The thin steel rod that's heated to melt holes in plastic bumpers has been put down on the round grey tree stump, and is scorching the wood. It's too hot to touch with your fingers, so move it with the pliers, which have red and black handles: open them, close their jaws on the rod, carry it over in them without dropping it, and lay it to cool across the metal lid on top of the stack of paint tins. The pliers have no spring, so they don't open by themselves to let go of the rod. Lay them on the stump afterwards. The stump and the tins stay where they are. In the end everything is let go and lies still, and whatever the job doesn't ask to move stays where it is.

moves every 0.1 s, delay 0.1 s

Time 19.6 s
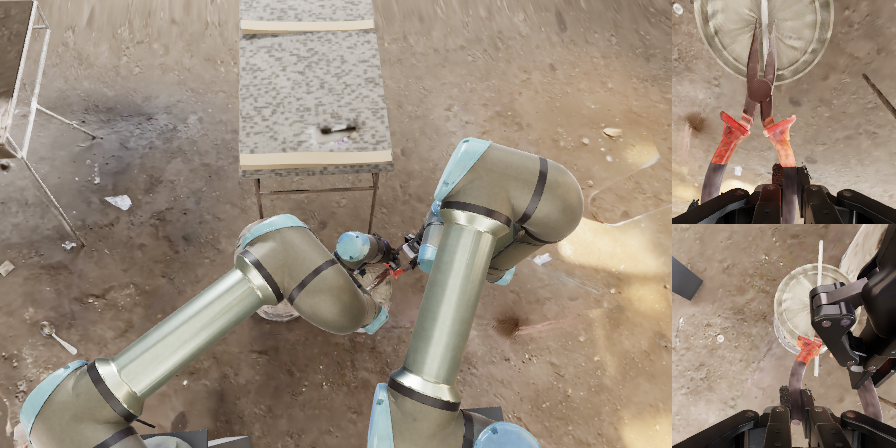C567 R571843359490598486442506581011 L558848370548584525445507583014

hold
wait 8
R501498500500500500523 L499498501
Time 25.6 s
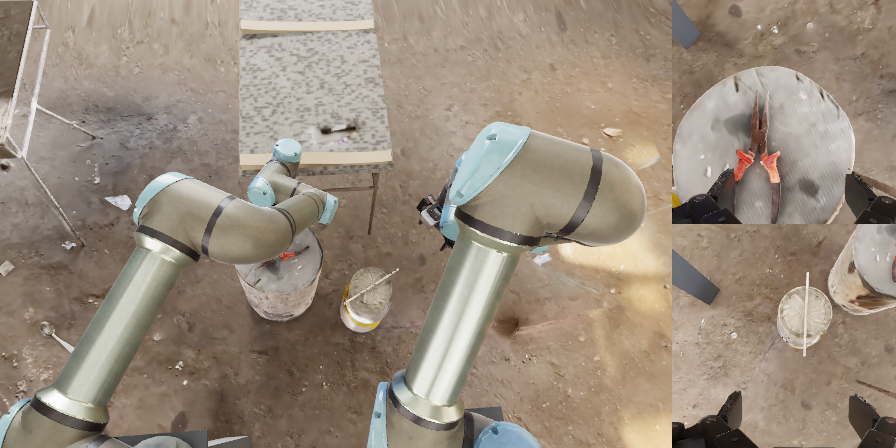C567 R575799365490599486442506581087 L462846393480595475439508579088

hold
hold
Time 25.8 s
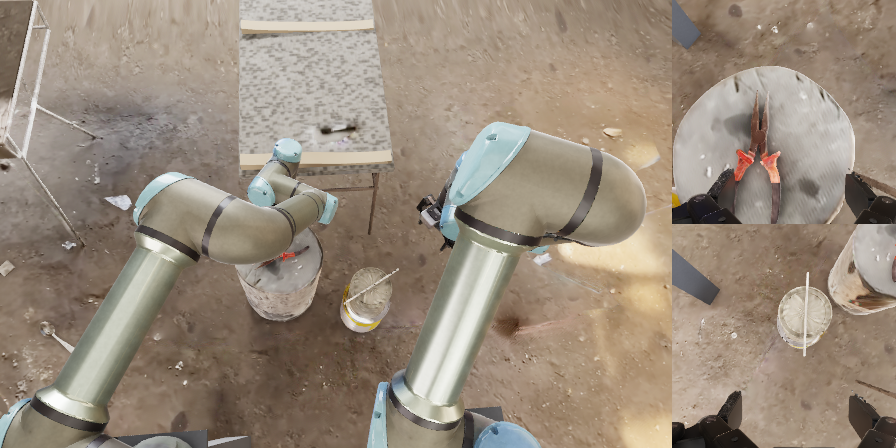C567 R575799365490599486442506581087 L462846392480595475439508579088

hold
hold
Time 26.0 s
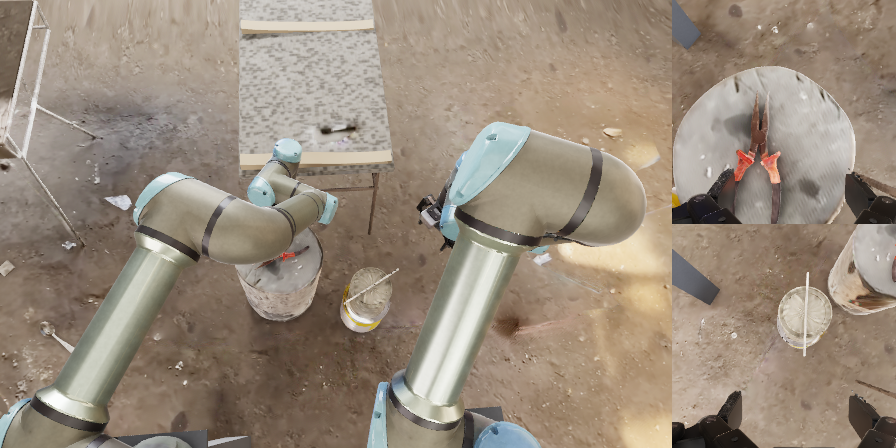C567 R575799365490599486442506581087 L462846392480595475439509579088

hold
hold
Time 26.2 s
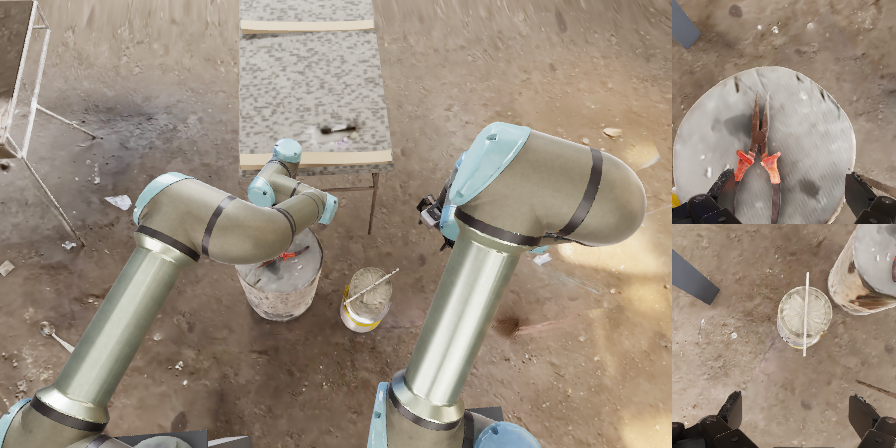C567 R575799365490599486442506581087 L462846392480595475439509579088

hold
hold
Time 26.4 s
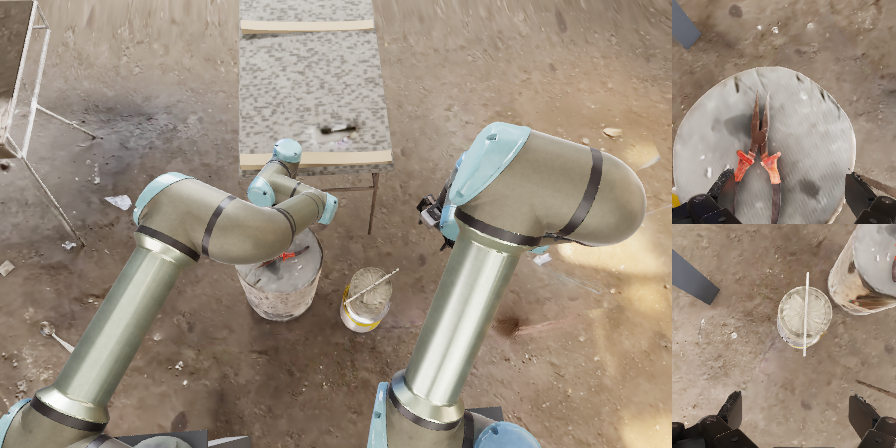C567 R575799365490599486442506581087 L462846392480595475439509579088

hold
hold
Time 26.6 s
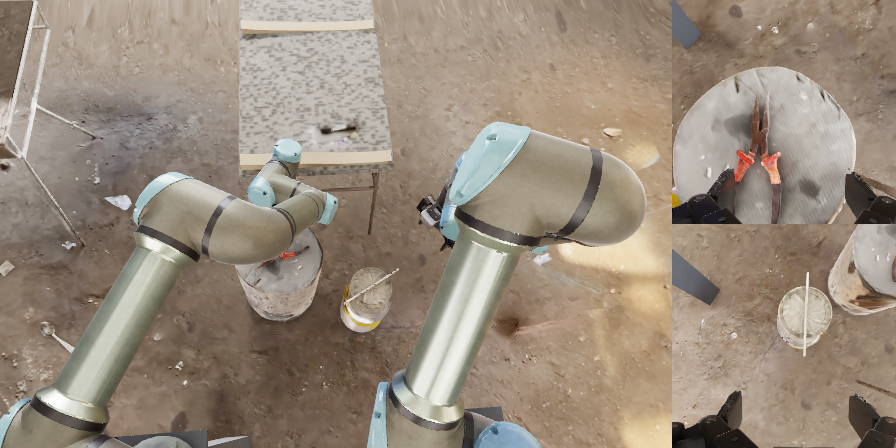C567 R575799365490599486442506581087 L462846392480595475439509579088

done
